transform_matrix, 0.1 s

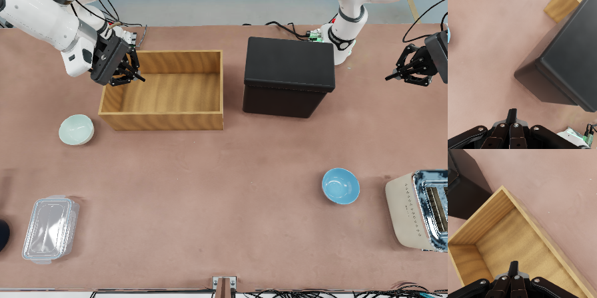R 358 -249 319, -8 45 -89, 76 -55 -35, 0. L 368 521 327, -12 -45 -89, -79 -49 36, 1. Camera 818 18 942, -34 -1 -94, 0 100 -1
right matrix: 0.649 0.756 -0.084 0.358 0.703 -0.553 0.447 -0.249 0.292 -0.350 -0.890 0.319; gripper: 0.000
left matrix: 0.595 -0.794 -0.123 0.368 -0.748 -0.491 -0.447 0.521 0.295 0.358 -0.886 0.327; gripper: 0.001

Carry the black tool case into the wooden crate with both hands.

right matrix: 0.507 0.854 -0.119 0.316 0.754 -0.372 0.542 -0.180 0.419 -0.365 -0.832 0.292
left matrix: 0.414 -0.896 -0.163 0.334 -0.798 -0.270 -0.539 0.508 0.439 0.353 -0.826 0.300; gripper: 0.000
